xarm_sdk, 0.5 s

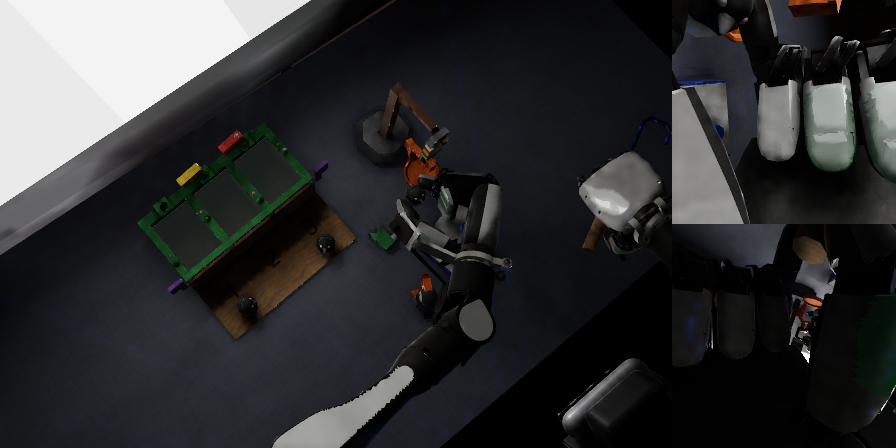R 240 -288 90, 5 25 -97, -96 28 3, 19, tips 30 95 69, 32 49 73, 19 75 5, 35 73 -7, 50 72 -24. L 441 -105 79, 63 13 -77, 21 -98 0, 28, tips 39 -105 66, 38 -51 69, 19 -76 8, 34 -74 -5, 46 -74 -24. Camera 274 178 1218, 17 -14 -97, -62 -78 0
right.set_servo_cartesian([240.3, -288.0, 89.7, 178.4, 14.4, -106.9])
right.set_gripper_position(174)
right.move_thumb(29.7, 95.3, 68.7)
right.move_index(31.8, 49.4, 73.3)
right.move_middle(19.3, 75.4, 5.0)
right.move_ring(35.3, 73.0, -7.2)
right.move_little(49.7, 72.2, -24.1)
left.set_servo_cartesian([441.5, -104.9, 79.0, 179.8, -39.9, 12.3])
left.set_gripper_position(251)
left.move_thumb(38.6, -104.7, 65.9)
left.move_index(37.9, -51.0, 68.7)
left.move_middle(19.2, -75.9, 8.1)
left.move_ring(34.0, -73.5, -5.4)
left.move_little(45.8, -73.7, -24.1)

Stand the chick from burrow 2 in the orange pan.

right.set_servo_cartesian([240.3, -287.8, 89.7, 178.4, 14.5, -106.8])
right.set_gripper_position(0)
right.move_thumb(30.1, 95.7, 68.5)
right.move_index(31.8, 49.5, 73.3)
left.set_servo_cartesian([456.7, -126.8, 77.9, 179.6, -39.8, 12.1])
left.set_gripper_position(0)
left.move_index(37.9, -50.1, 68.9)
